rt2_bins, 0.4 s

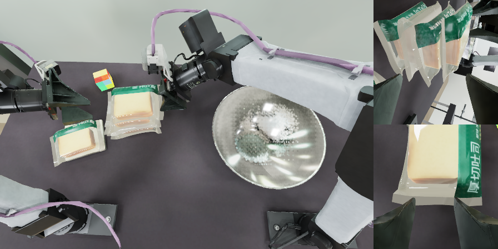R 310 90 128, -17 85 -50, 98 19 -2, 51. L 282 302 120, 33 -87 -37, 3 -38 92, 86. Camera 55 0 561, 39 4 -92, 4 -100 -2

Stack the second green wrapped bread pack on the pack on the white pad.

0 128 128 128 128 128 128 107 134 106 126 127 128 125 0
